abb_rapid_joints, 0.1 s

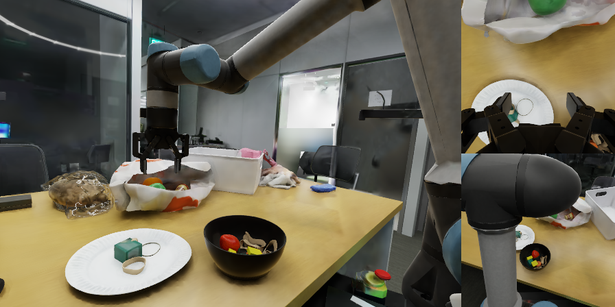R joints -178 -71 97 -116 -90 25, 584 152 165, 0 0 -100, -39 -92 0, 71. Camera 89 485 281, 62 -77 -11, -77 -63 6
MoveAbsJ [-178.3,-71.2,97.4,-116.2,-90.0,24.8], vmax, fine, tool0;
g_MoveTo 70.6;

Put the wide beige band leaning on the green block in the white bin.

MoveAbsJ [-168.6,-68.0,102.3,-124.6,-90.1,34.3], vmax, fine, tool0;
g_MoveTo 70.7;
